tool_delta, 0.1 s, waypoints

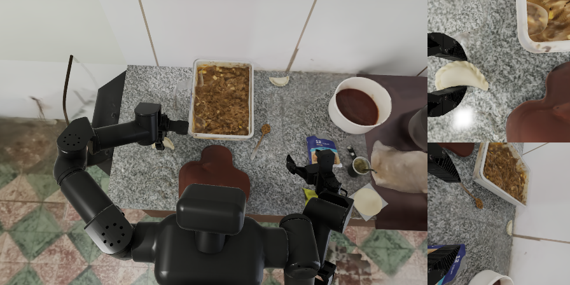R 350 1151 398, -18 59 79, 98 3 20, 105. L -217 1288 497, -1 100 0, -10 0 -99, 46. Camera 1356, 1 93 36, 100 -1 0

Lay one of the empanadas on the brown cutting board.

L525541491500500508498
